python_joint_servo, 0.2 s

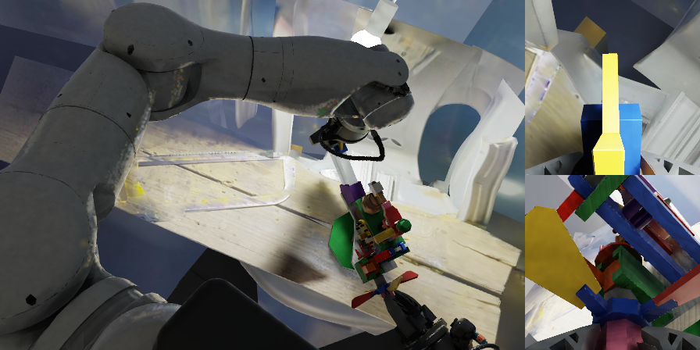R joints -77 -44 19 -56 82 -18 63, 269 -136 98, 31 93 -18, 63 -34 -70, 22. L joints 23 -64 2 -75 -160 -25 75, 453 116 165, 7 12 -99, 87 -49 1, 25. Camera 78 26 972, 27 19 -94, 59 -81 0
right.servo_j([-1.347, -0.774, 0.335, -0.980, 1.438, -0.319, 1.099])
right.gripper.move(0.022)
left.servo_j([0.406, -1.109, 0.043, -1.309, -2.787, -0.433, 1.301])
left.gripper.move(0.025)

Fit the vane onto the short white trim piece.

right.gripper.move(0.000)
left.servo_j([0.413, -1.121, 0.048, -1.313, -2.783, -0.445, 1.299])
left.gripper.move(0.000)
